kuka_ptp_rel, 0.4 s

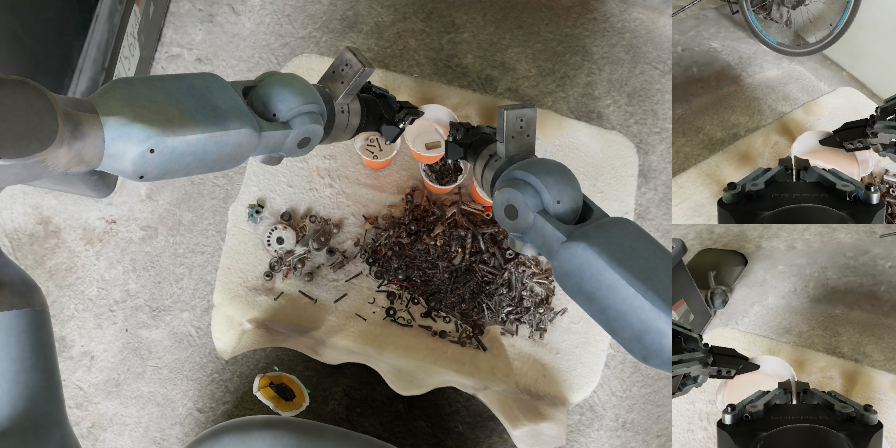R joints 13 50 -64 91 106 -25 31, 622 -58 180, 55 34 -76, 38 -91 -13, 4. L joints -35 -62 98 -83 -114 10 -5, 627 -6 181, 46 -52 -72, -63 -76 15, 4. Camera 132 -10 1302, 26 7 -96, 25 -97 0

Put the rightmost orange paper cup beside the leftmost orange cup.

R: GRIP(29.7)
L: PTP_REL {A1 0.00, A2 0.02, A3 0.00, A4 0.01, A5 0.01, A6 0.01, A7 -0.09}
L: GRIP(0.0)
